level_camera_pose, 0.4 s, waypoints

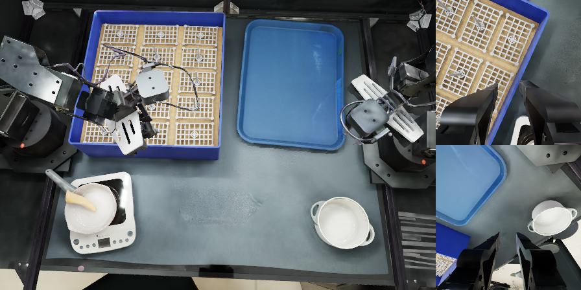R 282 623 232, -30 93 -22, 59 0 -81, 23. L -139 622 256, 35 93 15, 38 0 -92, 23. Camera 813, 0 95 32, 100 0 0
R571656308470593478559500419023 L465656314535593515538500408023

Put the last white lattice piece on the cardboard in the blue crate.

done
